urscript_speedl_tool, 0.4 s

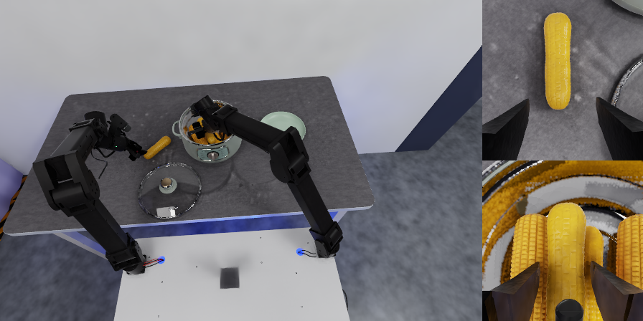R -155 751 652, -35 78 53, 88 8 46, 44. L -412 770 577, 35 84 41, 77 -1 -64, 60. Camera 860, -2 83 55, 100 3 0

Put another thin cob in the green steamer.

speedl(in_tool([0.005, -0.001, -0.028, 0.00, 0.00, 0.00]), a=5) # right
rq_move(128) # right
speedl(in_tool([0.000, 0.000, -0.001, 0.00, 0.00, -0.02]), a=5) # left
rq_move(80) # left
